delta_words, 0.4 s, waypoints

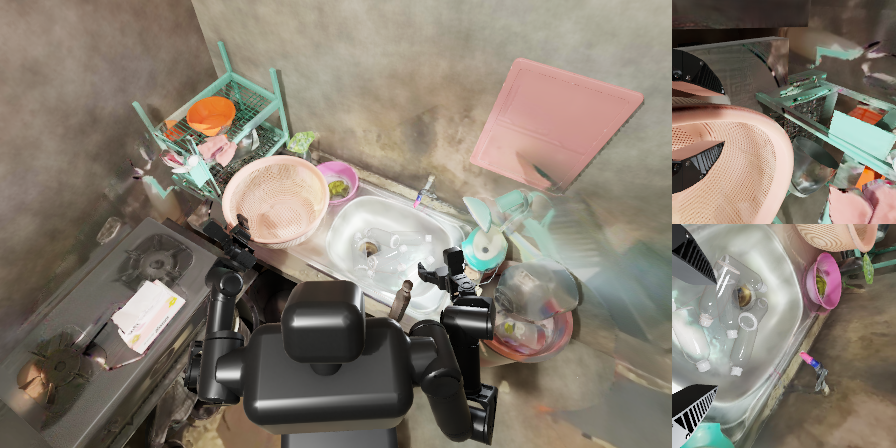R 296 1135 527, -22 58 79, 96 -4 29, 94. L -392 1151 684, -31 50 81, 72 -43 54, 48. Camera 1320, -2 86 50, 100 2 0

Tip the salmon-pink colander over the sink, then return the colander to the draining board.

L left 1 up 8 near 4 ccw 1 open 2
